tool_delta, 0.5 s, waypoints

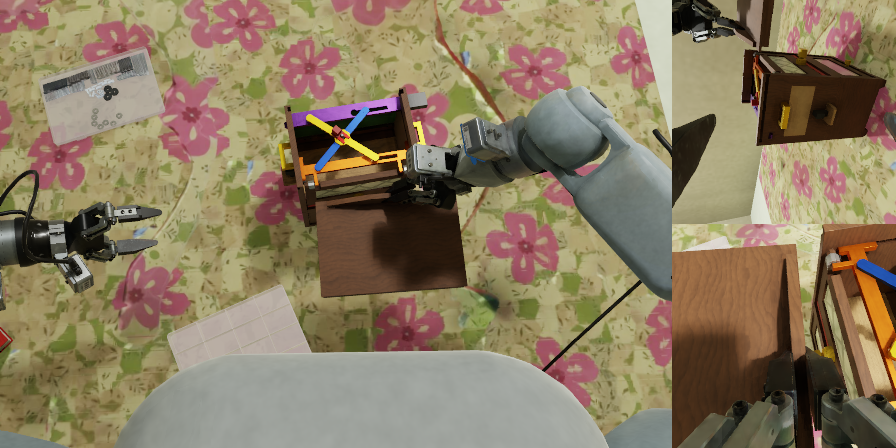R 78 918 283, -67 74 -6, -7 2 100, 8. L -261 906 233, 92 33 20, -29 93 -21, 101. Camera 1200, 0 97 26, 100 0 0

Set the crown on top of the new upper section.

R517518516505503493492 L500500500500500500501
